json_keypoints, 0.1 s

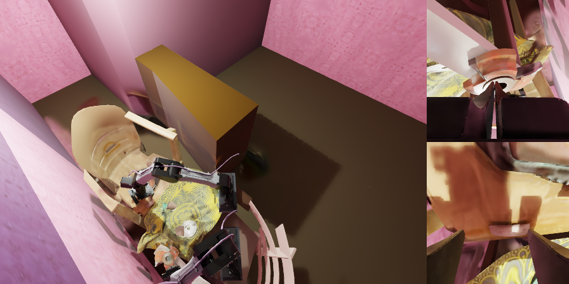R 507 -155 59, 20 5 -98, -76 -63 -19, 75. L 266 221 237, 21 -19 -96, 92 36 14, 1. Camera 76 261 1334, 0 -56 -83, -100 1 0
{"right": {"points": [483.1, -161.1, 176.8, 542.9, -125.4, 68.2, 471.3, -184.6, 50.5]}, "left": {"points": [240.1, 243.5, 351.7, 275.3, 224.8, 238.0, 256.3, 217.4, 235.2]}}

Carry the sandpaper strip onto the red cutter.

{"right": {"points": [478.6, -160.7, 170.9, 535.5, -125.6, 60.7, 463.9, -184.5, 45.1]}, "left": {"points": [238.0, 244.5, 343.5, 275.7, 223.3, 231.0, 255.9, 214.9, 228.1]}}
